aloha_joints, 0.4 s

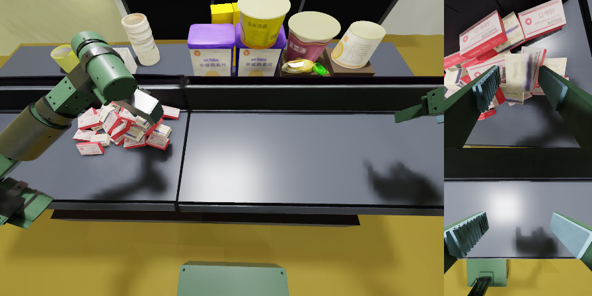R joints 165 -59 -110 -91 49 132 25, 624 -408 191, 37 0 -93, -1 -100 0, 86. L joints -148 -77 144 -88 -36 111 -26, 706 298 76, 26 16 -95, -38 -89 -25, 53. Torso joints 572. Base. Head 14 41. Camera 366 33 520, 46 3 -89, 2 -100 -2
[-2.577, -1.336, 2.509, -1.542, -0.629, 1.941, -0.448, 0.62, 2.884, -1.023, -1.919, -1.596, 0.861, 2.298, 0.429, 1.00, 0.572, 0.000, 0.000, 0.000, 0.244, 0.712]

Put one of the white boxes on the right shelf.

[-2.559, -1.338, 2.494, -1.537, -0.604, 1.937, -0.432, 0.60, 2.884, -1.023, -1.919, -1.596, 0.861, 2.298, 0.429, 1.00, 0.572, 0.000, 0.000, 0.000, 0.243, 0.712]
